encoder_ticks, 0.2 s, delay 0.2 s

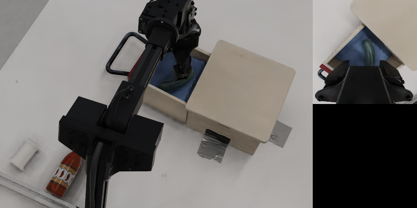R joints 8 24 -4 -2 72 54, 370 47 106, -4 -4 -100, -71 -70 6, 52. Camera -9 -109 867, 35 18 -92, 45 -89 0
2141,2318,2005,2027,2870,2664,52

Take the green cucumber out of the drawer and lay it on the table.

2141,2346,2037,2024,2808,2661,52
